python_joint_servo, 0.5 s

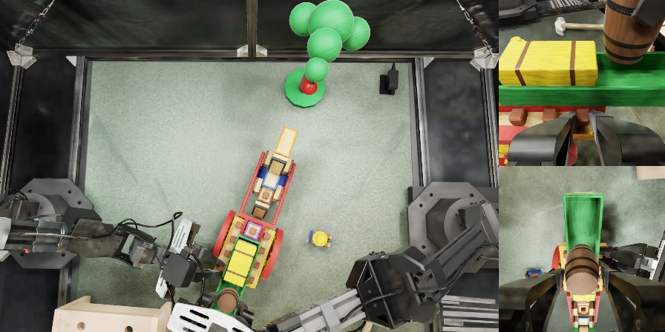R joints 19 50 -69 -10 117 -51, -137 38 195, 17 -7 -98, 36 93 -1, 40. L joints -8 0 56 24 -26 -14, -89 63 103, -30 -82 -49, -94 34 -1, 11. Camera 14 -3 861, 15 1 -99, 1 -100 0
right.servo_j([0.332, 0.875, -1.204, -0.169, 2.035, -0.891])
right.gripper.move(0.040)
left.servo_j([-0.139, -0.008, 0.979, 0.423, -0.450, -0.243])
left.gripper.move(0.011)

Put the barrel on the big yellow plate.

right.servo_j([0.326, 0.839, -1.097, -0.153, 1.967, -0.868])
right.gripper.move(0.000)
left.gripper.move(0.000)
